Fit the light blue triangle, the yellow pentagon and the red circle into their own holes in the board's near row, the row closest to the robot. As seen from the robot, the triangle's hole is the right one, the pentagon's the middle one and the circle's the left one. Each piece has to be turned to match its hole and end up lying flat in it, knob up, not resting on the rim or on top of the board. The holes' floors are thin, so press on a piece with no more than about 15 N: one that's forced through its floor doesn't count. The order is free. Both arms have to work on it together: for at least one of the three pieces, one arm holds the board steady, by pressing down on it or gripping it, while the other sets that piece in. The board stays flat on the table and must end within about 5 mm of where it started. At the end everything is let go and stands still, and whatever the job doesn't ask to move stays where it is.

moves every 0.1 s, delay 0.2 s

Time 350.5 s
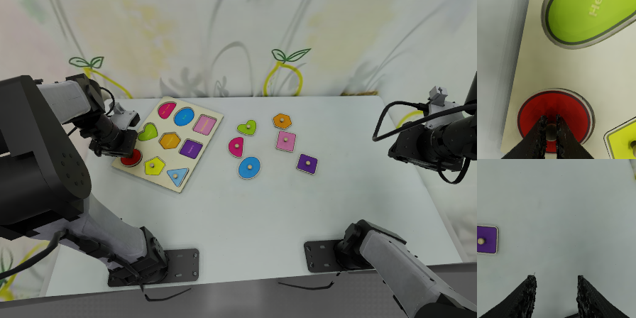C562 R591602308512593535595500468033 L428642328501599510599500489010

L501501502
L501500502
L501500502
L501500502
L501500502
L501500502
L501500502
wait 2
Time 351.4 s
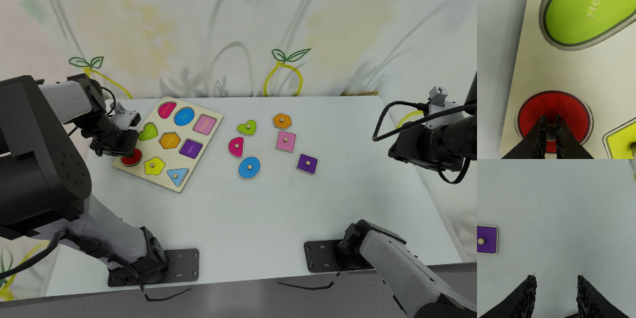C562 R591602308512593535595500468033 L428643329501599511599500488010

hold
hold
hold
L499500499500500500525
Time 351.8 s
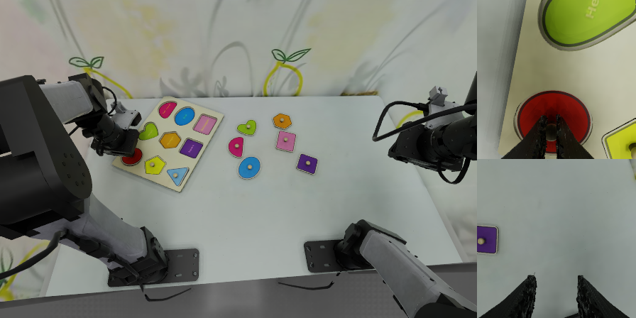C562 R591602308512593535595500468033 L428643329501599511599500488010

L499500499500500500525
L499500499499500500519
hold
hold
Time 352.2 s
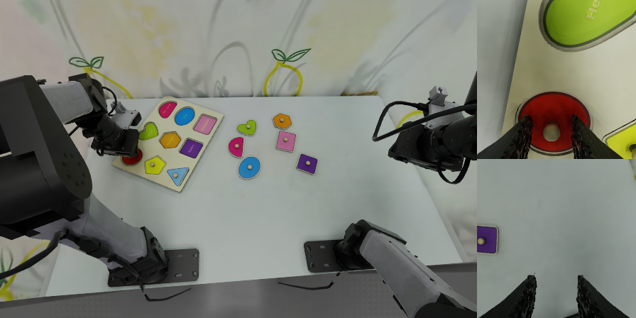C562 R591602308512593535595500468033 L428643329501599512599501489033

hold
L500491499
L499482499
L499468499
L499454500
L500444496
L502438490
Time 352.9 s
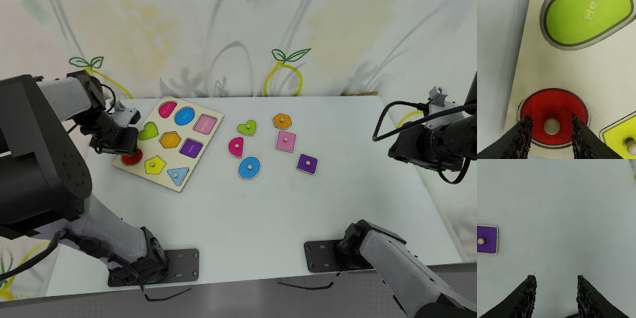C562 R591602308512593535595500468033 L428640330501599510599500489033

L505441483
L507446479
L508456476
L507462476
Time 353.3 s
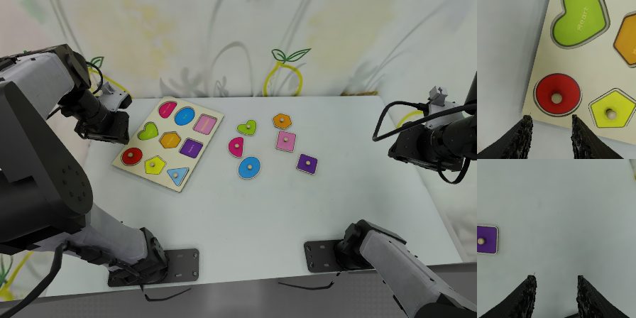C562 R591602308512593535595500468033 L428625330500599512599501489033

L506469480
L504473483
L502478488
L500481492
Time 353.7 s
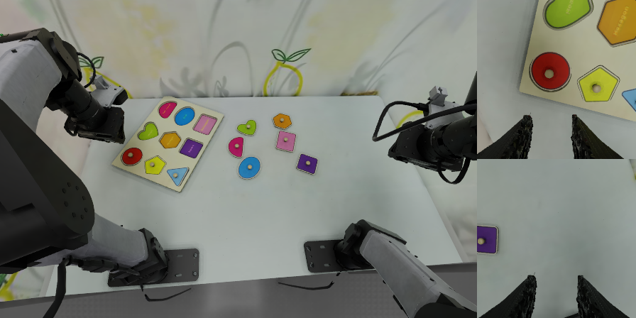C562 R591602308512593535595500468033 L430618325501600510599500489033

L499483495
L499483496503500501500
L499484497503500501500
L499484497503500501500
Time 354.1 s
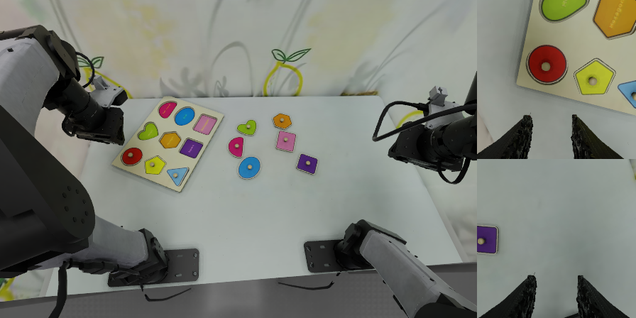C562 R591602308512593535595500468033 L430617323502600508599499489033

L499484497504500501500
L499484497503500501500
L499484497503500501500
L499484497503500501500
L498484497503500501500
L498484497503500501500
L499486497503500501500
L500489497
L500490497
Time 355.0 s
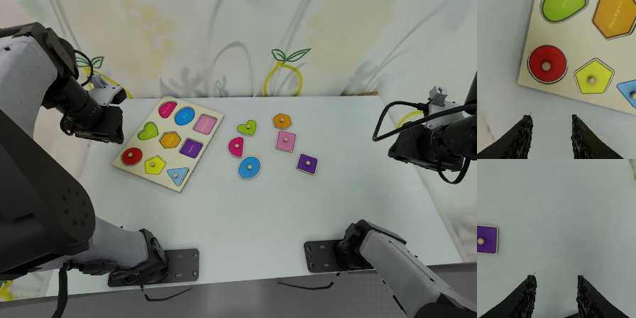C562 R591602308512593535595500468033 L430615323501600509599500489033

L500490498
L500490498
L500491499
L500493499
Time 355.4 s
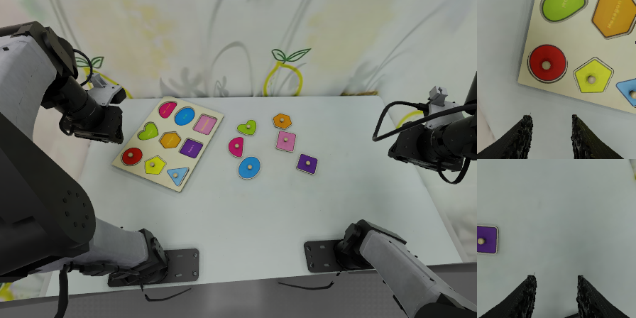C562 R591602308512593535595500468033 L430615323501600509599500489033

L500493499
L500494499
L499495500
L499496500
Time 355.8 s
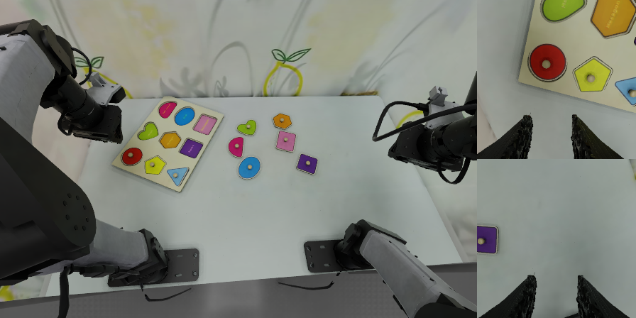C562 R591602308512593535595500468033 L431614323501600510599500489033

L499496500
L499496500
L499496500
L499496500
L499496500
L499497500
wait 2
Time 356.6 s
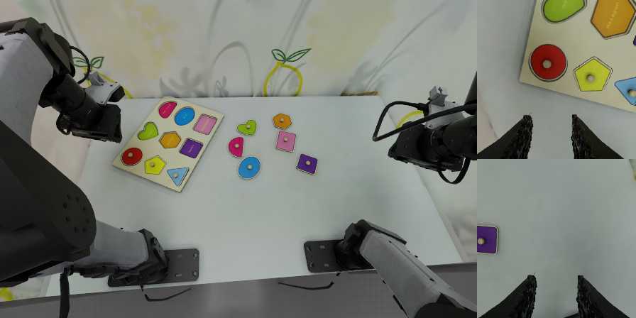C562 R591602308512593535595500468033 L430613323501599511599501489033

hold
hold
hold
hold
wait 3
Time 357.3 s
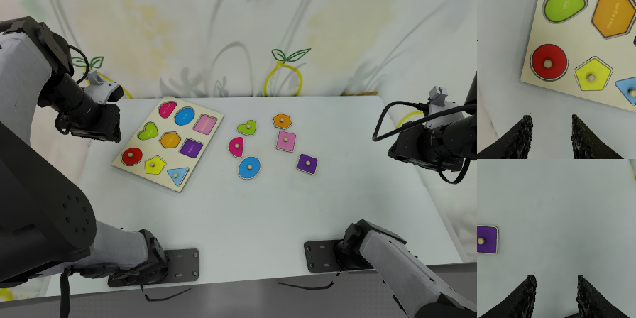C562 R591602308512593535595500468033 L430613323500599511599501489033

hold
hold
hold
hold
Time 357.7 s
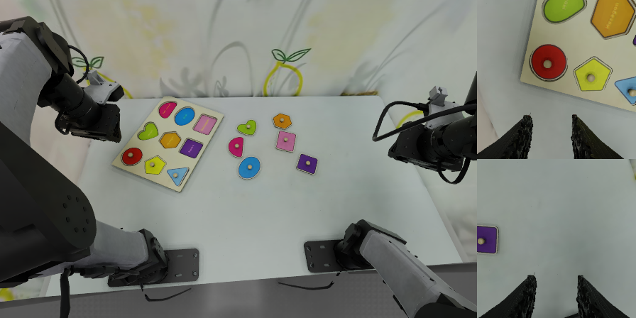C562 R591602308512593535595500468033 L430613323501599511599501488033

done
